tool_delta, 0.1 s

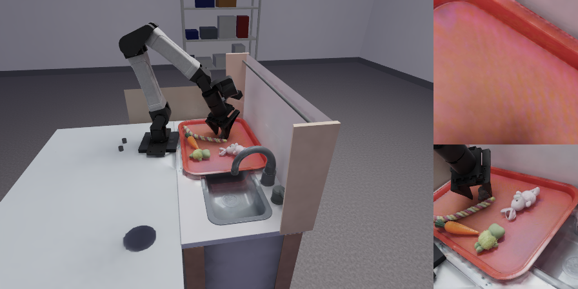R 18 501 933, 37 87 31, 69 -4 -72, 56. Camera 524, 0 51 86, 100 0 0

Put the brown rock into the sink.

R505503502499502498499
